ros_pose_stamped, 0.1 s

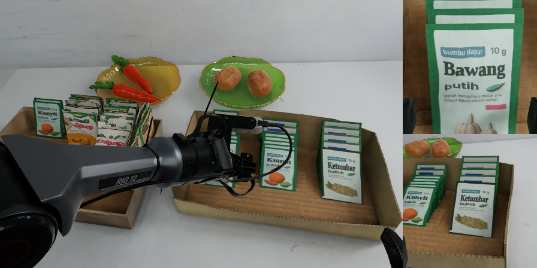R 178 -280 140, 96 7 -27, 5 -100 -8, 100. L 385 -9 44, 56 -13 -82, -19 -98 2, 78. Camera 6 22 530, 70 1 -72, -1 -100 -2
right_pose: {position: {x: 0.1782, y: -0.2803, z: 0.1403}, orientation: {x: -0.796, y: 0.004, z: -0.604, w: 0.045}}
right_gripper: {position: 0.0998}
left_pose: {position: {x: 0.3846, y: -0.0093, z: 0.0441}, orientation: {x: 0.950, y: -0.090, z: 0.298, w: 0.038}}
left_gripper: {position: 0.0782}

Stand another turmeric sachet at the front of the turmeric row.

right_pose: {position: {x: 0.1782, y: -0.2804, z: 0.1404}, orientation: {x: -0.796, y: 0.003, z: -0.604, w: 0.045}}
left_pose: {position: {x: 0.3819, y: -0.0091, z: 0.0454}, orientation: {x: 0.951, y: -0.090, z: 0.294, w: 0.038}}
left_gripper: {position: 0.0793}
